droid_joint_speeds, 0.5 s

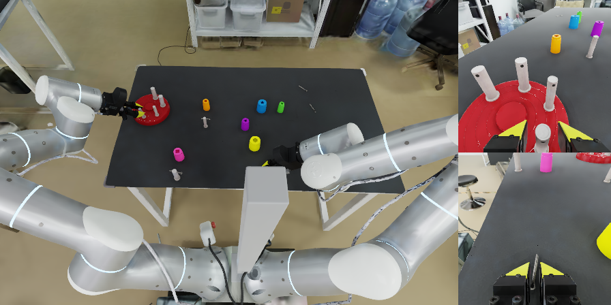R joints 12 -34 0 145 3 91 -77, 394 -113 16, 2 71 -70, 100 -3 0, 9. L joints 39 -20 -11 111 -6 57 108, 633 437 72, 33 -64 -69, -90 -42 -4, 31. Camera -85 8 969, 50 3 -87, 4 -100 -1

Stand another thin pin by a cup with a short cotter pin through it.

[0.00, 0.02, 0.00, 0.00, 0.00, -0.02, 0.00, 0.84, 0.00, 0.00, 0.00, 0.00, 0.00, 0.00, 0.00, 0.65]
